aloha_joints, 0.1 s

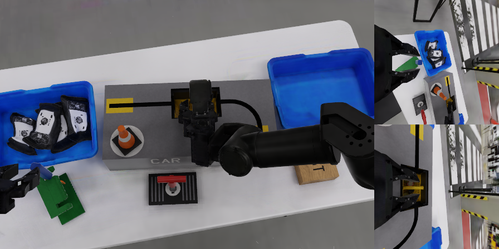R joints 101 -163 -63 -85 -122 -17 -62, 583 -27 110, 70 -9 -71, -12 -99 0, 42. L joints -63 99 -69 -120 93 43 5, 423 398 238, 54 -18 -82, -32 -95 0, 43. Camera 139 71 1118, 36 -6 -93, -16 -99 0
[-1.094, 1.719, -1.208, -2.102, 1.619, 0.745, 0.089, 0.41, 1.761, -2.842, -1.102, -1.482, -2.137, -0.304, -1.076, 0.40]

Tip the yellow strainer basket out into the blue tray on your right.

[-1.099, 1.722, -1.202, -2.103, 1.624, 0.751, 0.087, 0.42, 1.784, -2.843, -1.123, -1.460, -2.114, -0.281, -1.069, 0.41]
